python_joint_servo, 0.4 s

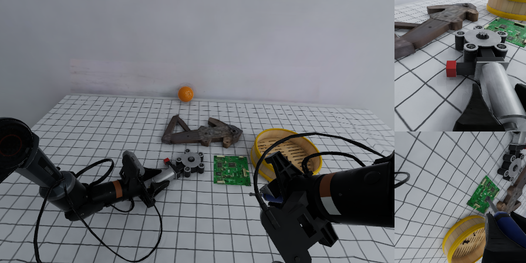R joints 56 64 -57 -16 65 -64, 190 -118 202, 47 19 -86, 68 54 50, 20. L joints -4 116 -28 50 -65 -7, 333 124 25, 56 -74 -38, -79 -61 2, 43. Camera 23 30 512, 74 -2 -68, 1 -100 4
right.servo_j([0.974, 1.116, -0.990, -0.283, 1.141, -1.121])
right.gripper.move(0.020)
left.servo_j([-0.066, 2.020, -0.495, 0.876, -1.126, -0.128])
left.gripper.move(0.043)

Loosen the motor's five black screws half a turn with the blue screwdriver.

right.gripper.move(0.000)
left.servo_j([-0.087, 2.027, -0.508, 0.843, -1.103, -0.135])
left.gripper.move(0.040)
